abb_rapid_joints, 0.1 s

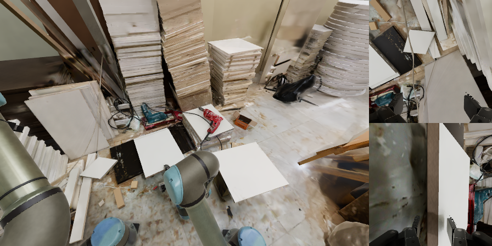R joints 129 -45 135 -243 -100 -264, 391 124 51, 79 41 -46, 40 22 89, 44. L joints 141 -98 72 -81 -112 49, 265 685 562, 46 -2 -89, 1 100 -2, 88. Camera -73 -12 987, 70 2 -71, 5 -100 2
T_ROB_R: MoveAbsJ [129.1,-44.8,135.4,-243.0,-100.4,-264.1], vmax, fine, tool0;
T_ROB_R: g_MoveTo 44.0;
T_ROB_L: MoveAbsJ [140.9,-98.0,71.9,-81.1,-112.0,48.9], vmax, fine, tool0;
T_ROB_L: g_MoveTo 87.6;

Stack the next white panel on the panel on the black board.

T_ROB_R: MoveAbsJ [129.4,-47.8,137.3,-241.8,-100.6,-263.9], vmax, fine, tool0;
T_ROB_R: g_MoveTo 44.3;
